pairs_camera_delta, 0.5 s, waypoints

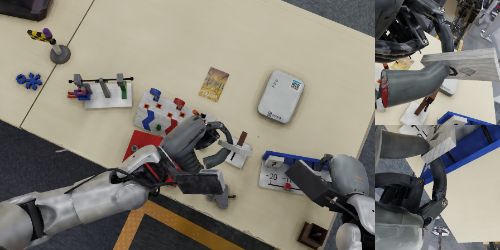R 300 112 1155, -37 30 88, -9 -95 29, 3, tips -23 156 33, -9 159 81, -19 121 31, -40 123 35, -59 115 34. L 84 42 1008, 88 22 43, -29 95 11, 8, tips 45 -121 79, 40 -141 116, 16 -111 61, -1 -116 67, -23 -112 66. Camera 1228, 0 -28 -96

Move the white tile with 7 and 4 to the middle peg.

R: position x=+5 y=+17 z=-33 rotation rx=+0.3 ry=+0.0 rz=+0.2 grip=-3 thumb thumb_x=+0 thumb_y=+0 thumb_z=+0 index index_x=+0 index_y=+1 index_z=+0 ring ring_x=+0 ring_y=+0 ring_z=+0 | L: position x=+0 y=+0 z=+0 rotation rx=+0.0 ry=+0.0 rz=-0.1 grip=-8 thumb thumb_x=+0 thumb_y=+0 thumb_z=+0 index index_x=+0 index_y=+0 index_z=+0
